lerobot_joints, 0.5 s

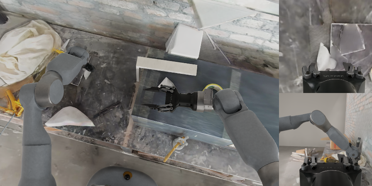R joints -115 -44 64 96 106 19 -63, 435 -34 449, -9 98 -17, 100 9 -1, 55. L joints 147 73 -37 -55 24 -37 2, 652 358 14, 17 14 -98, 7 99 15, 74. Camera 177 -73 1327, 29 7 -95, 22 -97 0
{"right_j1.pos": -115.5, "right_j2.pos": -43.8, "right_j3.pos": 64.2, "right_j4.pos": 95.9, "right_j5.pos": 106.4, "right_j6.pos": 19.4, "right_j7.pos": -62.7, "right_grip.pos": 54, "left_j1.pos": 147.1, "left_j2.pos": 73.4, "left_j3.pos": -37.3, "left_j4.pos": -54.6, "left_j5.pos": 24.2, "left_j6.pos": -36.5, "left_j7.pos": 2.4, "left_grip.pos": 73}

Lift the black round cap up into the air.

{"right_j1.pos": -115.5, "right_j2.pos": -43.8, "right_j3.pos": 64.2, "right_j4.pos": 95.9, "right_j5.pos": 106.4, "right_j6.pos": 19.4, "right_j7.pos": -62.7, "right_grip.pos": 55, "left_j1.pos": 147.4, "left_j2.pos": 72.6, "left_j3.pos": -36.8, "left_j4.pos": -53.9, "left_j5.pos": 25.2, "left_j6.pos": -36.6, "left_j7.pos": 1.3, "left_grip.pos": 73}
